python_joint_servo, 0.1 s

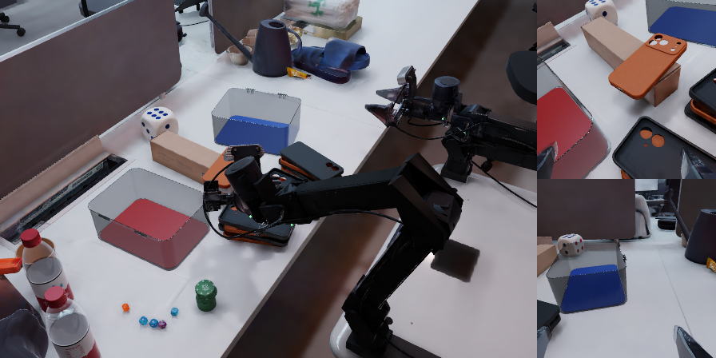R joints -1 1 0 -1 -4 1, 247 -292 158, 100 6 -7, 6 -100 -3, 88. L joints -1 71 39 3 29 29, 365 207 158, 73 -52 -45, -64 -75 -17, 89. Camera -120 866 853, 40 -66 -63, -85 -52 0
right.servo_j([-0.014, 0.013, 0.005, -0.025, -0.062, 0.020])
right.gripper.move(0.088)
left.servo_j([-0.026, 1.236, 0.679, 0.048, 0.512, 0.501])
left.gripper.move(0.089)

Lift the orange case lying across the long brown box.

left.servo_j([-0.061, 1.411, 0.898, -0.163, 0.563, 0.657])
